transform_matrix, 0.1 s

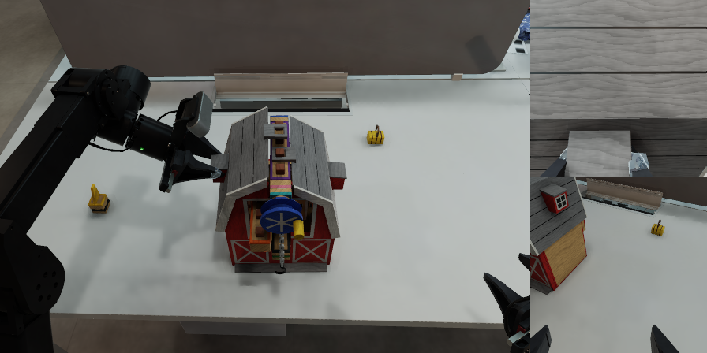R 240 -302 214, 84 44 -31, 46 -89 0, 60. L 429 105 219, 0 -83 -55, -100 -1 1, 34. Camera -1 -1 701, 64 4 -77, 2 -100 -3
right matrix: 0.279 0.460 0.843 0.240 0.143 -0.888 0.437 -0.302 0.949 -0.001 -0.314 0.214; gripper: 0.060
left matrix: 0.013 -1.000 0.003 0.429 -0.553 -0.010 -0.833 0.105 0.833 0.009 -0.553 0.219; gripper: 0.034

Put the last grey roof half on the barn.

right matrix: 0.280 0.461 0.842 0.240 0.144 -0.888 0.437 -0.302 0.949 -0.001 -0.315 0.214
left matrix: 0.004 -1.000 0.004 0.430 -0.552 -0.006 -0.834 0.105 0.834 0.001 -0.552 0.219; gripper: 0.000
